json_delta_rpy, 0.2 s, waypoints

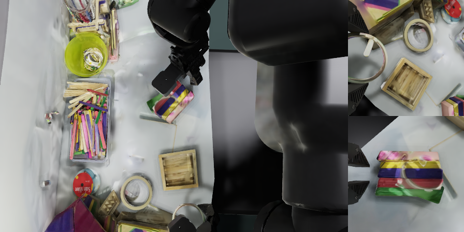R 138 -129 50, -9 6 -99, 78 -61 -11, 25. L 126 284 106, 24 -24 -94, -71 -70 0, 86. Camera 171 161 1131, 1 -15 -99, -100 -5 0

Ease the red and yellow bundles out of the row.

{"right": {"position": {"x": 2.4, "y": 5.1, "z": -6.6}, "rotation": {"roll": 0.3, "pitch": -0.1, "yaw": 0.0}}, "left": {"position": {"x": -1.4, "y": 0.7, "z": 0.2}, "rotation": {"roll": -0.1, "pitch": 0.1, "yaw": 0.0}, "grip": 0.67}}
